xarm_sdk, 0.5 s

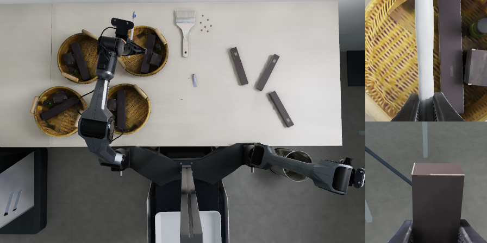R -127 -766 44, -24 -88 -41, -96 27 -2, 27. L 456 214 205, 33 -6 -94, -24 -97 -2, 9. Camera 110 2 1146, 4 1 -100, -3 -100 -1
right.set_servo_cartesian([-126.6, -766.3, 43.9, -177.9, -65.6, -107.4])
right.set_gripper_position(232)
left.set_servo_cartesian([455.9, 213.9, 205.3, -178.8, -19.8, -14.4])
left.set_gripper_position(77)

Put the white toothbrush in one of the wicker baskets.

right.set_servo_cartesian([-135.8, -756.5, 33.1, -176.9, -70.9, -110.0])
right.set_gripper_position(201)
left.set_servo_cartesian([456.0, 213.9, 205.5, -178.9, -19.7, -14.3])
left.set_gripper_position(0)
